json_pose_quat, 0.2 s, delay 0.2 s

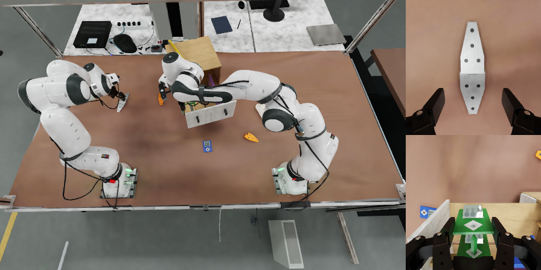R 340 125 256, -1 -2 -100, 96 27 -1, 57. L 527 600 68, 12 -4 -99, -29 -96 0, 78. Camera -274 -8 1192, 41 1 -91, -1 -100 -2
{"right": {"position": [0.340, 0.125, 0.256], "rotation": [0.002, 0.603, 0.798, -0.011], "gripper": 0.057}, "left": {"position": [0.527, 0.600, 0.068], "rotation": [0.011, 0.987, -0.147, 0.061], "gripper": 0.078}}

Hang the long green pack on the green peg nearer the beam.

{"right": {"position": [0.345, 0.109, 0.257], "rotation": [0.011, 0.600, 0.800, -0.013], "gripper": 0.017}, "left": {"rotation": [0.011, 0.987, -0.147, 0.062]}}
